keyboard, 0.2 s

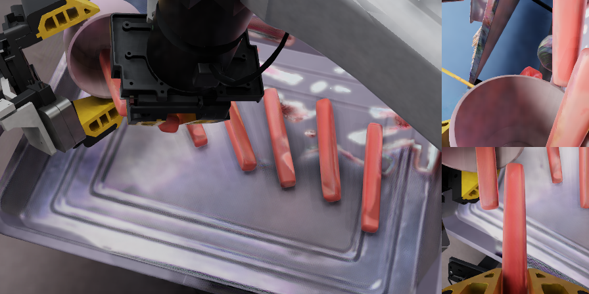R -69 422 270, -29 95 9, 95 28 14, 16. L -141 466 363, 91 0 42, 20 88 -43, 84. Camera 845, -5 87 49, 100 6 0

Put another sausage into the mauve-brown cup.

R> a4 f1 s1 x3 L> d1 x10
